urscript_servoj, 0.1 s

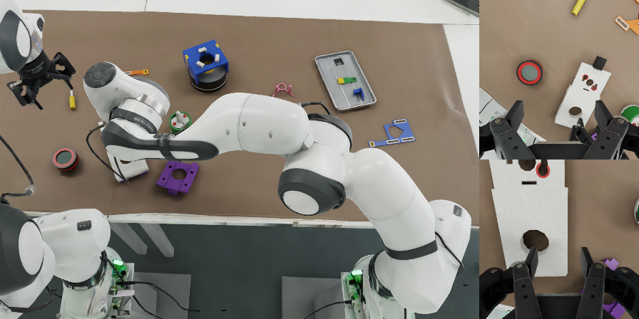R joints 57 50 13 -58 -13 110 46, 322 310 76, 4 3 -100, 42 -91 -1, 54. L joints 12 -34 -4 -141 -3 107 -34, 366 478 246, 0 0 -100, 73 -69 0, 85. Camera -181 9 1031, 44 0 -90, 3 -100 2
servoj([1.0036, 0.8778, 0.2301, -1.0141, -0.2285, 1.9243, 0.8056]) # right
rq_move(99) # right
servoj([0.2149, -0.5924, -0.0734, -2.4533, -0.0473, 1.8685, -0.5863]) # left
rq_move(8) # left

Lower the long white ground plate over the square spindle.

servoj([1.0087, 0.9157, 0.2327, -0.9700, -0.2279, 1.9027, 0.7869]) # right
rq_move(98) # right
